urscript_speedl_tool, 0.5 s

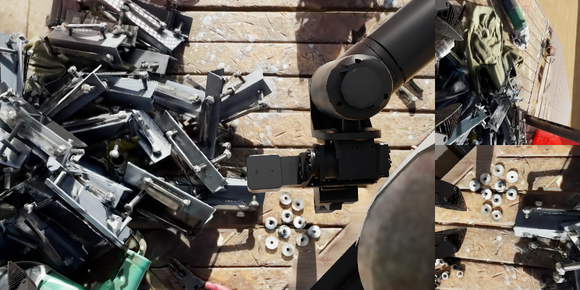R 166 971 123, 0 100 -1, -6 1 100, 26. L -326 819 -9, -29 59 75, 93 -2 37, 92. Camera 1018, 0 98 20, 100 0 0

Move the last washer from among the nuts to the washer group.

speedl(in_tool([-0.138, 0.135, -0.017, 0.00, 0.00, -0.39]), a=5) # right
rq_move(185) # right
speedl(in_tool([0.000, 0.000, 0.000, 0.00, 0.00, 0.00]), a=5) # left
rq_move(0) # left
